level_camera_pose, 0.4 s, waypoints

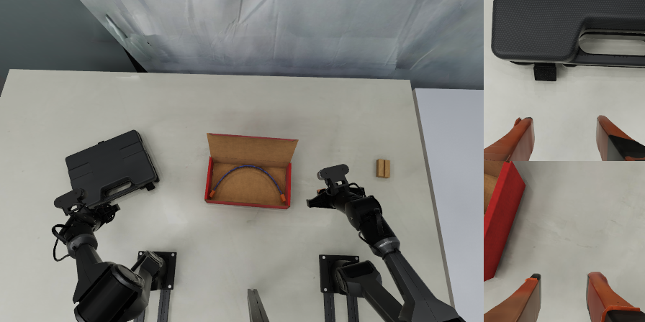R 259 840 169, -9 92 37, 97 0 23, 36. L -439 875 99, -14 96 26, 88 0 48, 50. Camera 971, 0 95 31, 100 0 0
R565710292491592537597500523036 L390719275486596526588500548050

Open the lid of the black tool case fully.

R564708293490591539597500523036 L389722272487595527588499548050
